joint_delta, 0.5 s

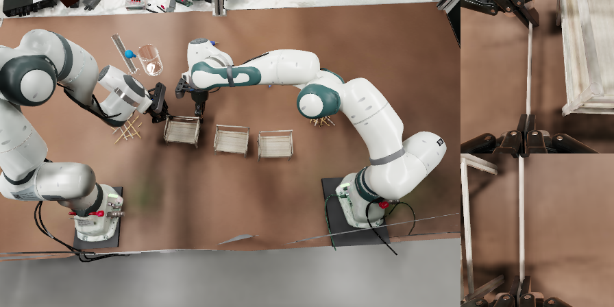R joints 37 72 33 -52 -7 105 -27, 346 115 18, -47 7 -88, 87 -14 -47, 4. L joints -1 20 -29 -145 -69 160 137, 367 255 17, -8 -49 -87, -99 16 0, 4. Camera -224 12 1145, 34 -2 -94, -5 -100 0

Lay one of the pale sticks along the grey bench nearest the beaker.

R500496501492500504501496 L503509495499481509521496
